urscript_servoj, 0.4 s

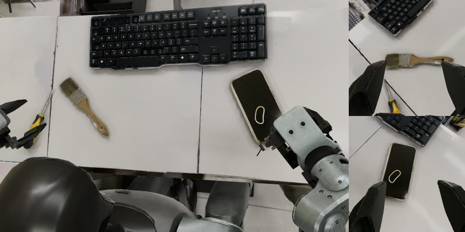R joints 15 -47 -50 -47 19 62 72, 185 -249 182, 56 39 -73, 61 -79 5, 54. L joints 23 51 55 -29 -20 36 -78, 178 273 169, 54 -48 -69, -72 -68 -9, 62. Camera 146 -200 848, 6 23 -97, 5 -97 -23
servoj([0.2627, -0.8275, -0.8716, -0.8223, 0.3390, 1.0787, 1.2565]) # right
rq_move(87) # right
servoj([0.3944, 0.8959, 0.9613, -0.5137, -0.3529, 0.6333, -1.3674]) # left
rq_move(63) # left

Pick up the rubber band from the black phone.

servoj([0.2691, -0.9405, -0.7266, -0.8055, 0.3355, 1.0161, 1.1689]) # right
rq_move(86) # right
servoj([0.3788, 1.0389, 0.7949, -0.3491, -0.3341, 0.3536, -1.3534]) # left
rq_move(65) # left
